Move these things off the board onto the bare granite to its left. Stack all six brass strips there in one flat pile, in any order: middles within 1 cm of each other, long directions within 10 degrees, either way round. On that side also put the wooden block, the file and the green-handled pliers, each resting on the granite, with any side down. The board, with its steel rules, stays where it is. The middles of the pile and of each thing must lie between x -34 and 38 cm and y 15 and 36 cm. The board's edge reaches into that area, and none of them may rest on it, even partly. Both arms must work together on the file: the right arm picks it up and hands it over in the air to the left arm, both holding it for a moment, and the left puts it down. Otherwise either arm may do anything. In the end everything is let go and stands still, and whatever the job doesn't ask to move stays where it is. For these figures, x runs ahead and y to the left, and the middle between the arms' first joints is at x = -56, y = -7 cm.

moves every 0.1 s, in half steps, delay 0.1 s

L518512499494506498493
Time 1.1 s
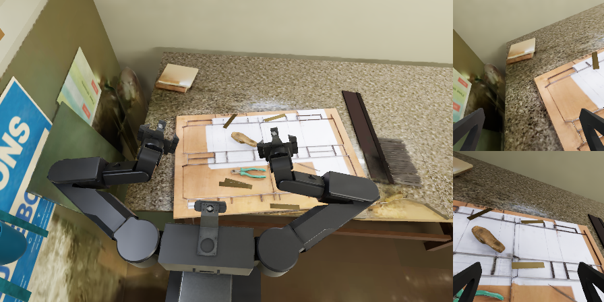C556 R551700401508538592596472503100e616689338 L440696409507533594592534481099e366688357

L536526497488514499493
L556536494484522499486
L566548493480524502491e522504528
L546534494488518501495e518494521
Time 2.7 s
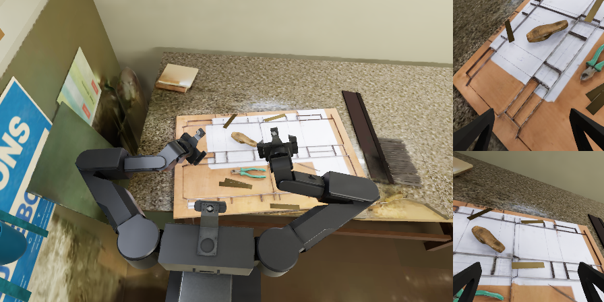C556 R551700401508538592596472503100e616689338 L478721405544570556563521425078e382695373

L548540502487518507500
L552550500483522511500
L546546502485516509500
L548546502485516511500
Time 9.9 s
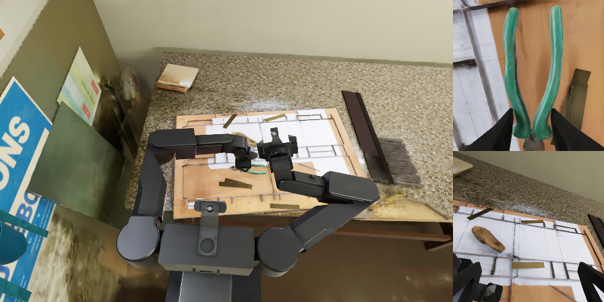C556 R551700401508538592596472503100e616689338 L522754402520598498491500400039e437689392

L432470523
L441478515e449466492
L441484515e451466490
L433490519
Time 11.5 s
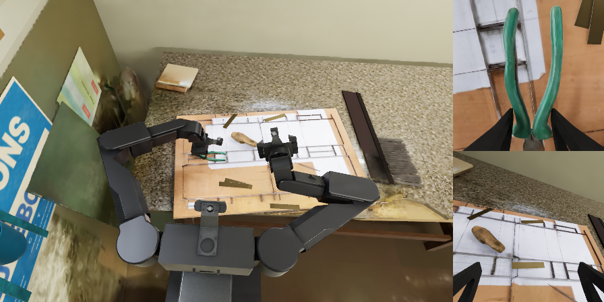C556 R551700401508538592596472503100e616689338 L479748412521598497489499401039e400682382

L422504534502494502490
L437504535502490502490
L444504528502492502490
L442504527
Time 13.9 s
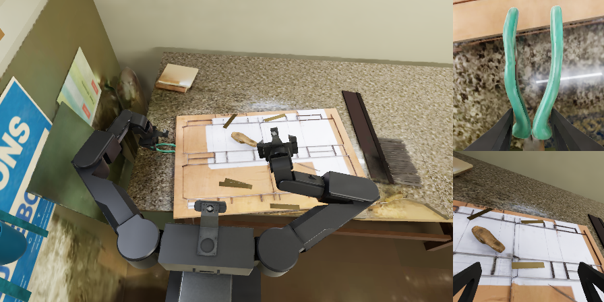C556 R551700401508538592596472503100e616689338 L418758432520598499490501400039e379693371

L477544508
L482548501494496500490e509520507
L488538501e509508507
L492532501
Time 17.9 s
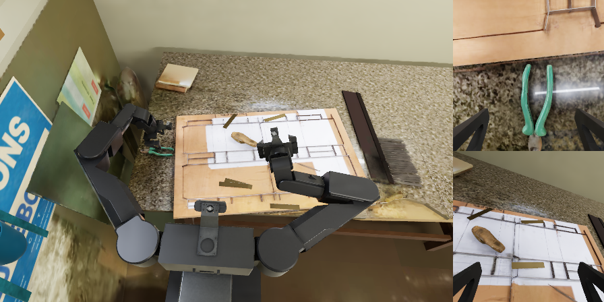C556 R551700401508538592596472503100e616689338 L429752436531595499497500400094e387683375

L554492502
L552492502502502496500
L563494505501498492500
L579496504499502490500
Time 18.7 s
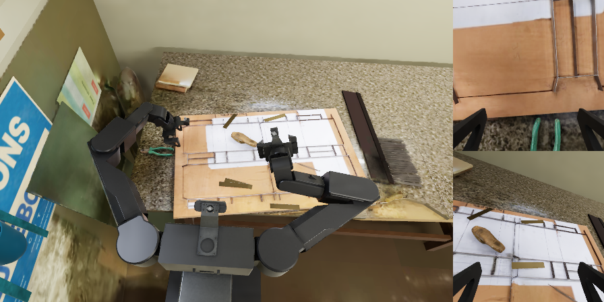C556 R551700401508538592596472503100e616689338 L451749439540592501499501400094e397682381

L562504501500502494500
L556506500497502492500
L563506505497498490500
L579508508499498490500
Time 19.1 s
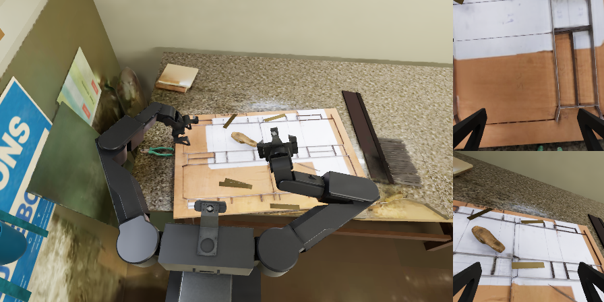C556 R551700401508538592596472503100e616689338 L463749441545589501500501400094e402683384

L562506503499500492500
L554504504499500492500
L559504509499496490500
L575506510499496490500
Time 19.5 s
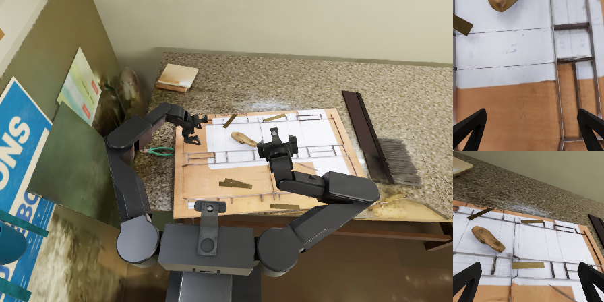C556 R551700401508538592596472503100e616689338 L475749442550586502502501400094e408685386

L560506501498500494500
L556504504497500492500
L559504513499496490500
L573506516499494490500
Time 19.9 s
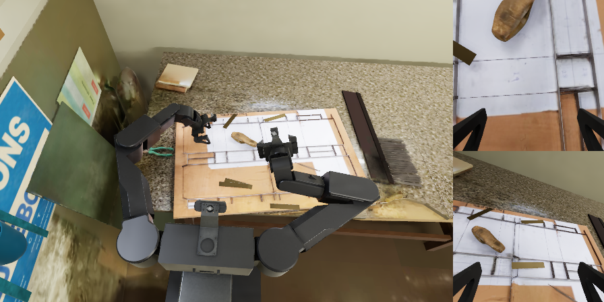C556 R551700401508538592596472503100e616689338 L487749444555583502503501400094e415686389

L560508503499498492500
L557504506499500492500
L557506512499496490500
L573508516499494490500
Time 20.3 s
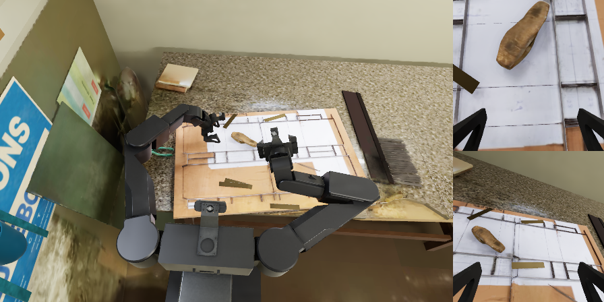C556 R551700401508538592596472503100e616689338 L498748446560580504505501400094e423689391

L558508499500500494500
L554510504499498492500
L553510512499496492500
L559516513499496492500
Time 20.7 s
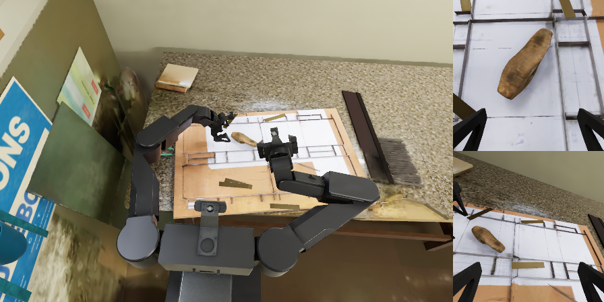C556 R551700401508538592596472503100e616689338 L510749447565576504506501400094e432691392

L561516505500498494500
L543516507500498496500
L527514512500496496500
L521514510
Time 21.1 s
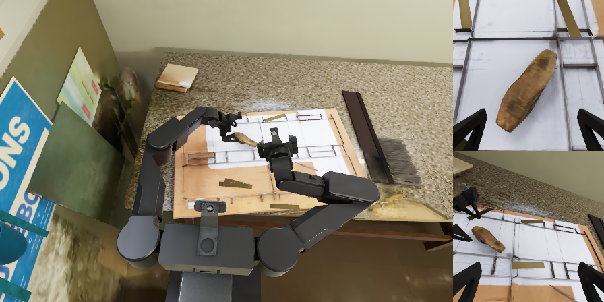C556 R551700401508538592596472503100e616689338 L520751447568573505506500400094e440694392

L520514504500498498500
L520512502e516518501
L516512503500498498500
L518510503498498494500
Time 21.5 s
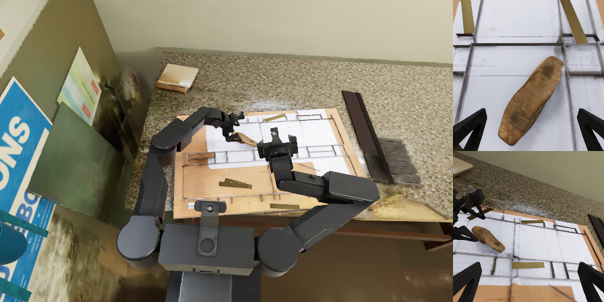C556 R551700401508538592596472503100e616689338 L523752448569572505507501400094e444696392

L516510501
L516510503
L512510501
L504510502
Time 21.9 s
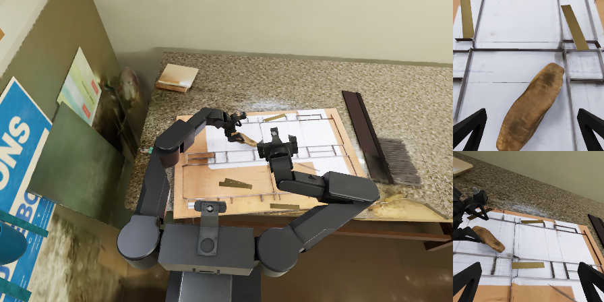C556 R551700401508538592596472503100e616689338 L526752448570571505507500400094e446697392

L500510502
L498508500
L500508500
L500508498
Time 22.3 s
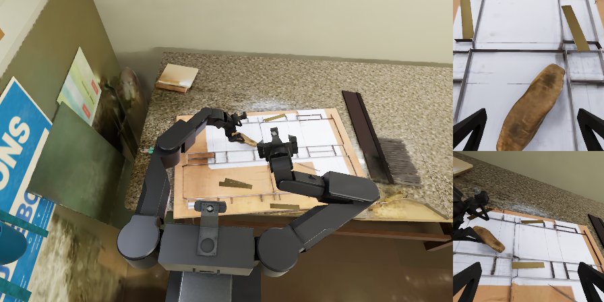C556 R551700401508538592596472503100e616689338 L526752449570571505507500400094e447697392

L502506498
hold
hold
hold
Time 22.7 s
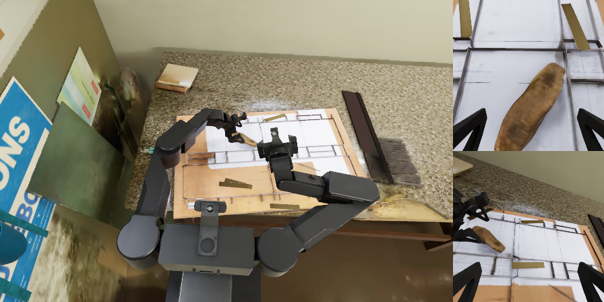C556 R551700401508538592596472503100e616689338 L526753448570571505507500400094e447699392

L500518500500500498500
L502534502
L500552502
L500558502
L496550502
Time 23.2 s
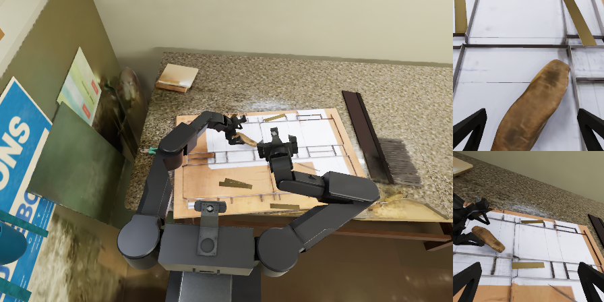C556 R551700401508538592596472503100e616689338 L527761448572570505507500400094e450702392

L492540505
L492520507
L496508506
L498502504502500502460
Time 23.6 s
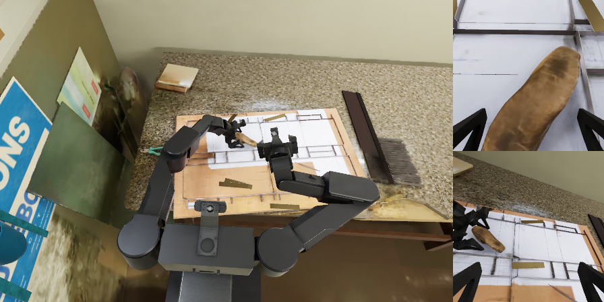C556 R551700401508538592596472503100e616689338 L527766449571570505508500400088e452705391

L498504500502500502460
L498502500502500502460
L498500498500502500460
L498500496500502500460
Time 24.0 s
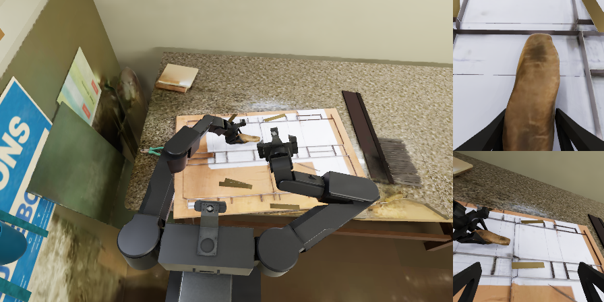C556 R551700401508538592596472503100e616689338 L527766449571570505507500400047e453705391

L496502500500500502460
L496500500500500502460
L498488498
L498476498
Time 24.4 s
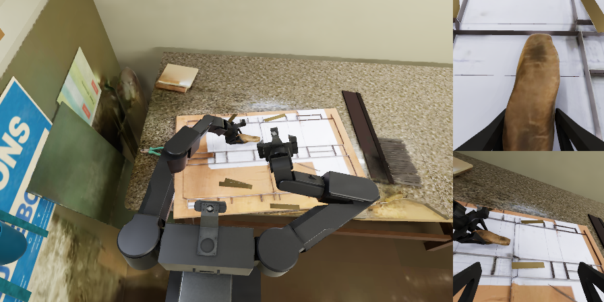C556 R551700401508538592596472503100e616689338 L527766449571570506508500400047e452704391

L498460498
L498448502
L500428504
L503414510504500494490
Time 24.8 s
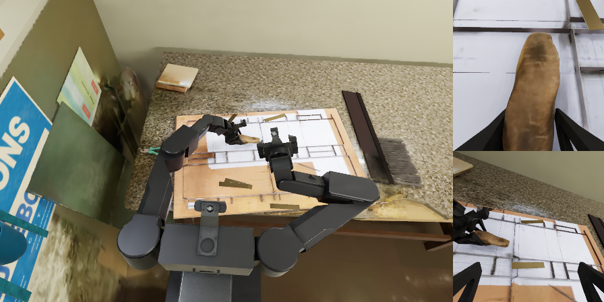C556 R551700401508538592596472503100e616689338 L526760447569572504507499400047e449702392

L503434508504500494490
L500464506
L500484502
L498486502
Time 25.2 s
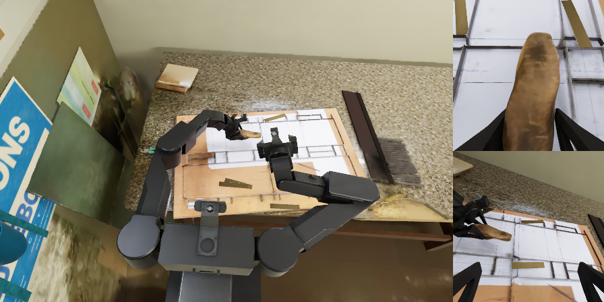C556 R551700401508538592596472503100e616689338 L527756448570571505507500400047e447699392

L498486506
L498486504
L498486506
L498490504
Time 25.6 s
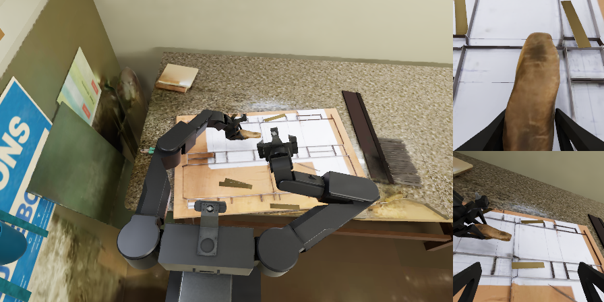C556 R551700401508538592596472503100e616689338 L526755448570571505507499400047e447699392

L500490504
L500492504
L500494502
hold
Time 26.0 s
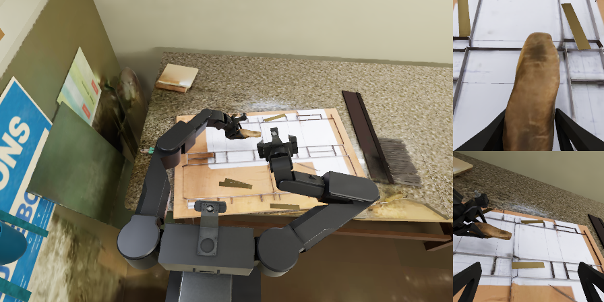C556 R551700401508538592596472503100e616689338 L526754448570571505507500400047e445698392

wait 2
L474490502500498500490
L450480504500494500490
L426476506500492500490
L424478502500492500490
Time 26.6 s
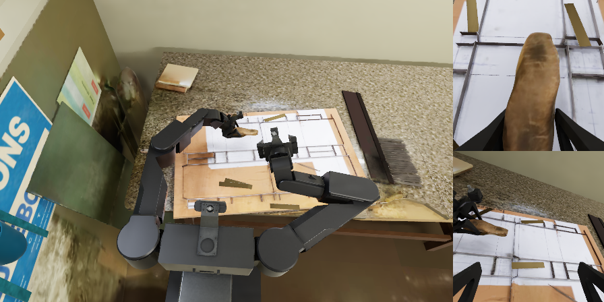C556 R551700401508538592596472503100e616689338 L517751451570571509513500401047e437697392

L441484491500496500490
L447490486500498500490
L441494491500496500490
L431496495500492500490
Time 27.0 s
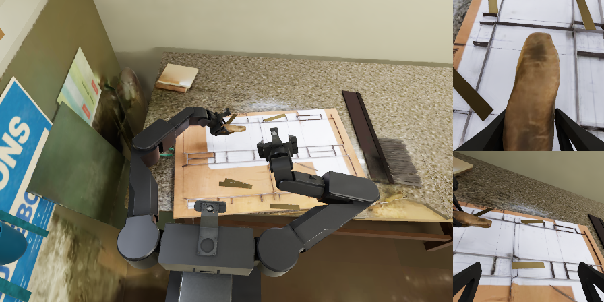C556 R551700401508538592596472503100e616689338 L502748451569571514520500402047e421695391

L452498496
L455498493500496500490
L451500494500496500490
L437500493500496498490
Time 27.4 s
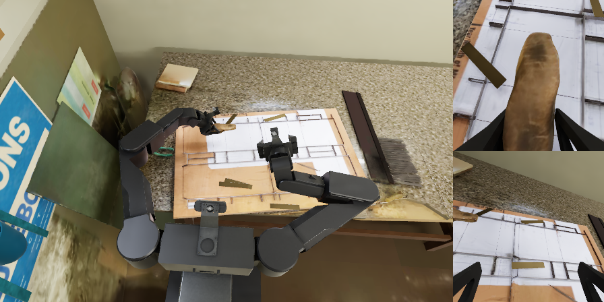C556 R551700401508538592596472503100e616689338 L493748451568571517523500403047e412694388

L444500502500494500490
L446502502500492502490
L450500496500494500490e457508483
L437500493500496500490e448508478
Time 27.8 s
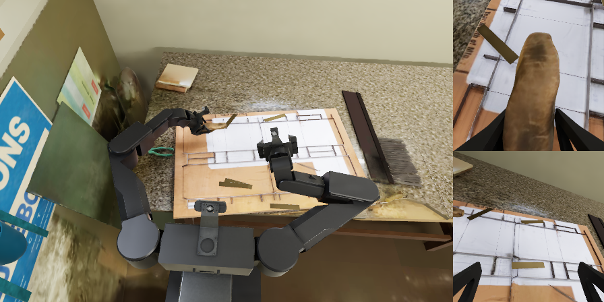C556 R551700401508538592596472503100e616689338 L481747452568571521529500404047e403694385

L444508500500494500490
L446516498498494502490
L447514492498494500490
L435514493498492500490
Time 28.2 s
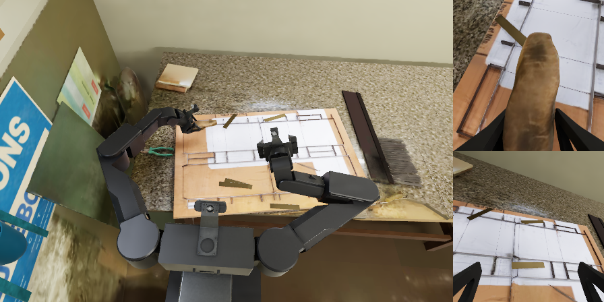C556 R551700401508538592596472503100e616689338 L467745454566570526536501407047e394693381

L444514496498494502490
L446514500498494502490
L446514498498494500490
L428516502498490500490
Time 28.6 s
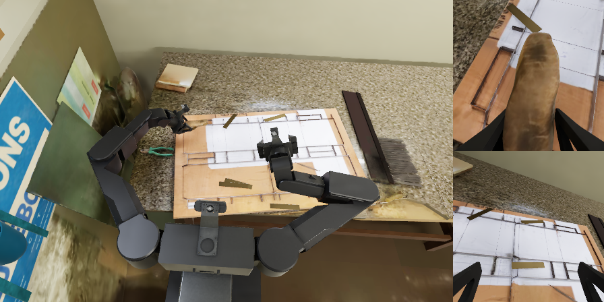C556 R551700401508538592596472503100e616689338 L459745454566570528539501408047e388693378

L434516503498490502490
L440514503498492502490
L440514503498492502490
L422516506498488502490
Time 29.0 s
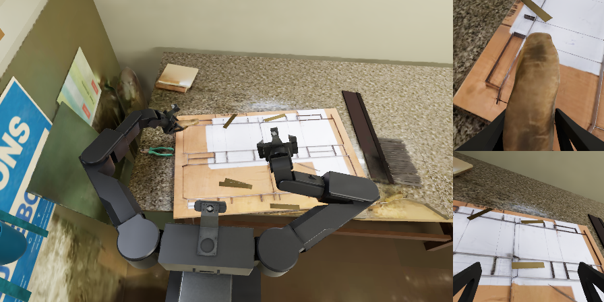C556 R551700401508538592596472503100e616689338 L448745454565570531543500410047e383693374

L428516508498488502490
L431522509498488502490
L436526505498492502490
L422532506498488502490
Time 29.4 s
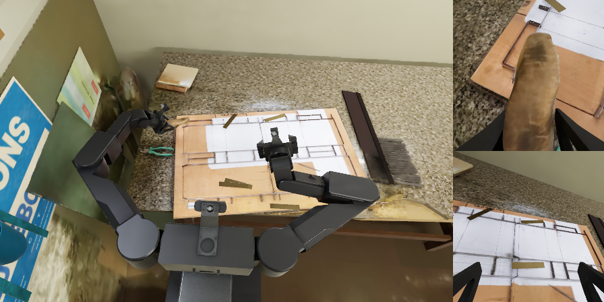C556 R551700401508538592596472503100e616689338 L436745456563569535548501412047e379693371

L428532506496488502490
L434548503496490504490
L444560504496490502490
L438572501494490502490
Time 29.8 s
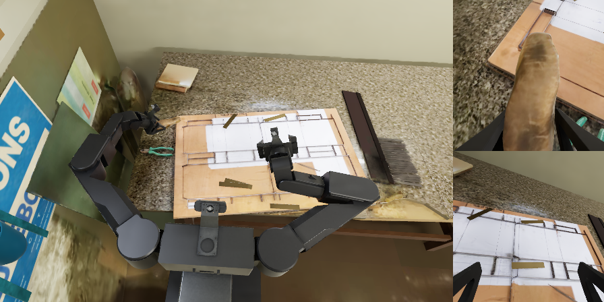C556 R551700401508538592596472503100e616689338 L424749457561569539553501415047e377694369

L446560498494492504490
L454554500496492504490
L466556499498494502490
L470562496494494502490
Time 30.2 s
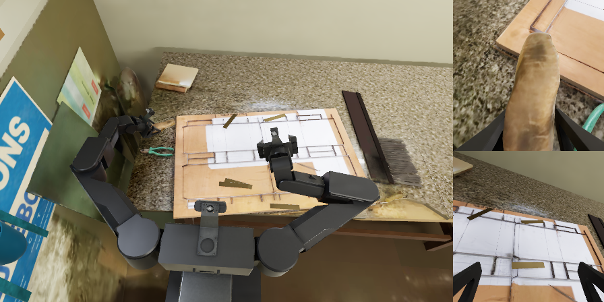C556 R551700401508538592596472503100e616689338 L417756458559568542556502418047e377697369

L473562494494496504490
L482544497
L492540497
L498540496
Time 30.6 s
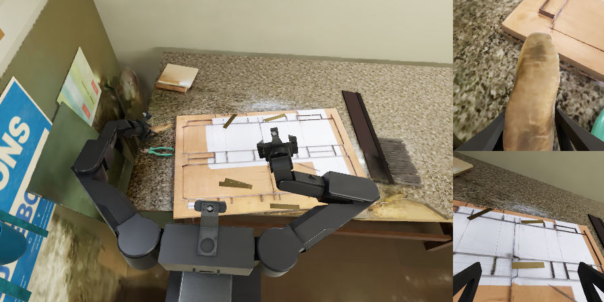C556 R551700401508538592596472503100e616689338 L412761458558569543558502419047e377700370

L502542496
L506540496
L504540496
L502540496
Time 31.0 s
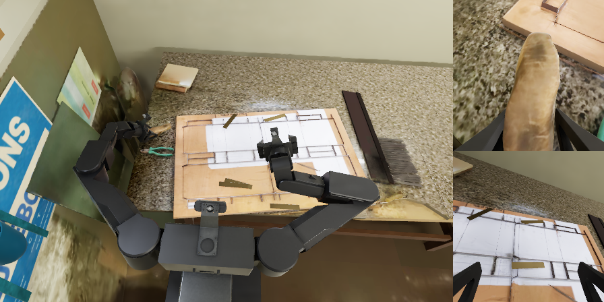C556 R551700401508538592596472503100e616689338 L412764458558569544559502419047e378701370

L502538494494500502490
L504532494494500502490
L506528494
L508524495
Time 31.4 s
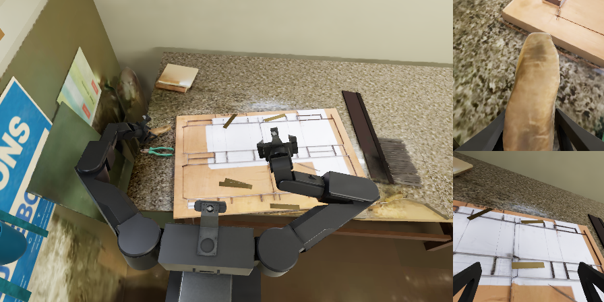C556 R551700401508538592596472503100e616689338 L411766458558569543559502419047e378702371

L506524496
L506520496
L502510498
hold
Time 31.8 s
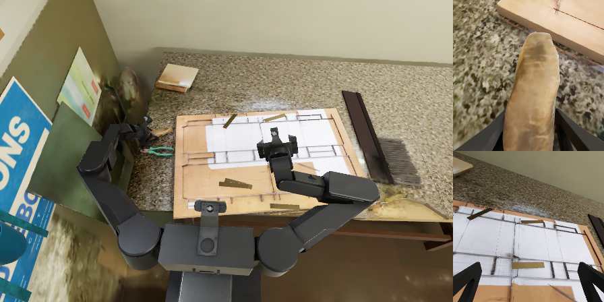C556 R551700401508538592596472503100e616689338 L412769458558570542558500419047e379703371

hold
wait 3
L502500500500500500522
L500500500500500500522
L502500498500500500520
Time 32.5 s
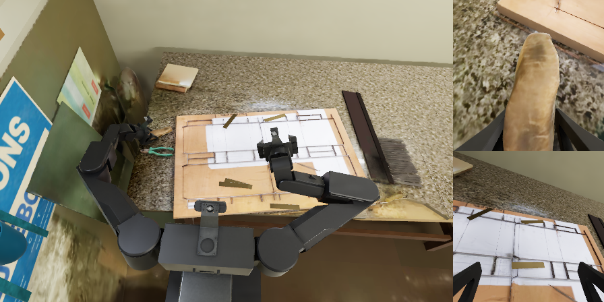C556 R551700401508538592596472503100e616689338 L412769458557570542559500419063e379703371

L500500500500500500505
hold
hold
hold
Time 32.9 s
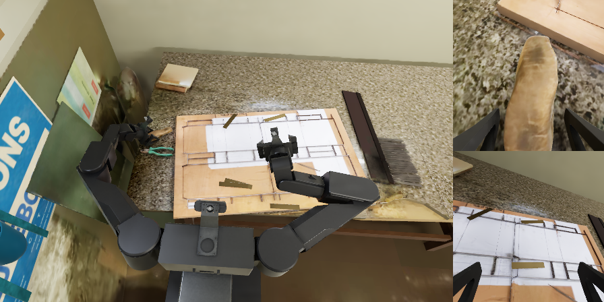C556 R551700401508538592596472503100e616689338 L412769458557570542559500419067e379702371

L502474498
L502446498
L517418489502506500492
L519396484504506500492
L536412469502510500480
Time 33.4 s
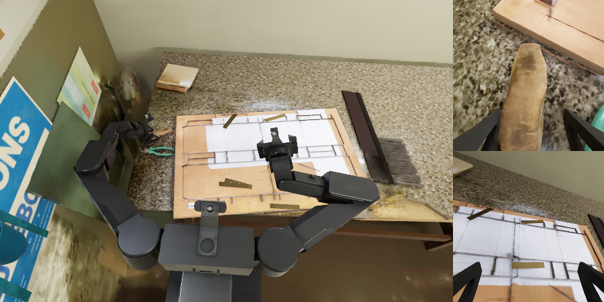C556 R551700401508538592596472503100e616689338 L414759456557572539558499418059e377699369

L553444456500516504485
L551468460500514502492
L553472458500514500495
L550478452500514504494
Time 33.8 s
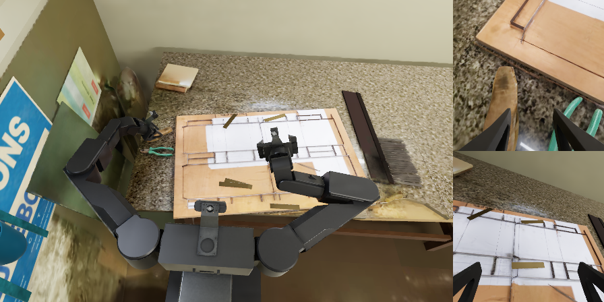C556 R551700401508538592596472503100e616689338 L425753448558575533551499414040e373694365

L556478445500516504500
L543480461500514502500
L543484461500512502500
L545488458498512504500
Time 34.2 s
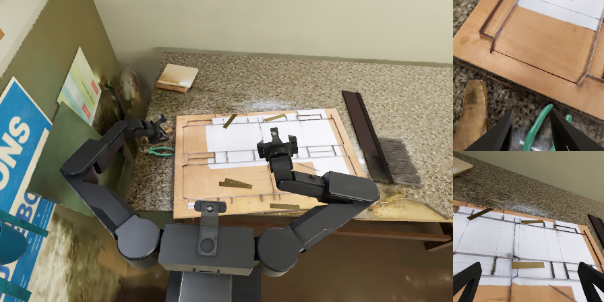C556 R551700401508538592596472503100e616689338 L432752442558576529545500411038e372693364

L562488443498518504500
L545488460500512502500
L545488458500514504500
L549488456500514506500
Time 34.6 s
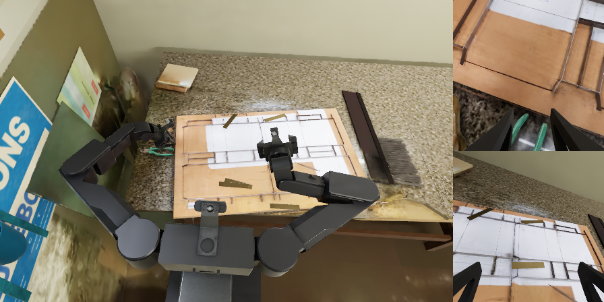C556 R551700401508538592596472503100e616689338 L442752433557579522538499407038e372692364

L566486447500518504500
L551486458500514502500
L555488458500514502500
L557488455500514504500
